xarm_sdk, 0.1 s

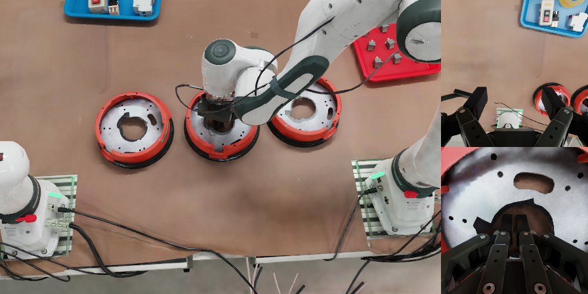R 224 -16 22, 0 1 -100, -35 -94 -1, 4. L 546 513 446, -8 0 -100, 6 -100 -1, 83. Camera -249 8 1085, 34 -2 -94, -7 -100 0
right.set_servo_cartesian([223.9, -16.0, 21.8, -179.4, 0.4, -20.5])
right.set_gripper_position(44)
left.set_servo_cartesian([546.4, 513.2, 446.3, -179.6, 4.8, 3.5])
left.set_gripper_position(850)

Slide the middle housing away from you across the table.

right.set_servo_cartesian([225.6, -11.9, 11.9, -179.7, 0.0, -20.6])
right.set_gripper_position(0)
